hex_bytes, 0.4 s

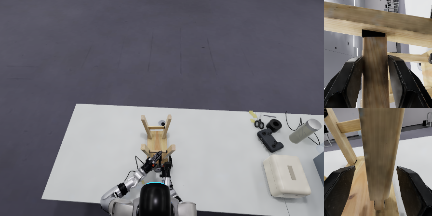R 48 1122 428, -3 -3 100, 98 19 4, 48. L 19 1049 413, 68 -10 73, 0 99 14, 28. Camera 1207, 2 82 57, 100 -3 0

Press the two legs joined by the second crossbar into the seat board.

80A7FA80A7EB80B832FFF7EB8098007F67EB804FFF
